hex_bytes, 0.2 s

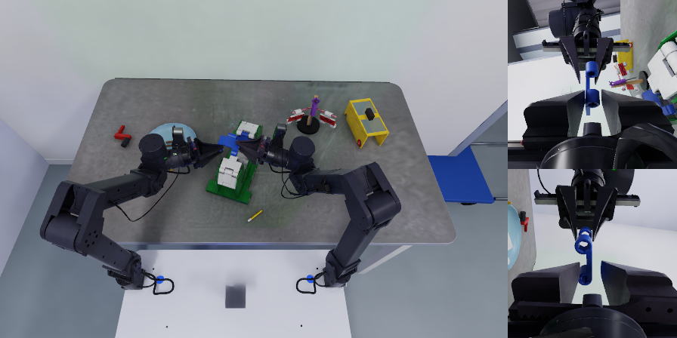R -28 683 500, -95 -11 28, 6 -98 -17, 23. L -88 690 489, 95 2 31, -8 98 16, 18. Camera 928, 2 85 52, 100 -2 0

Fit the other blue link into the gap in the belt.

8077F7821800800800B9E800800800800800800F2E
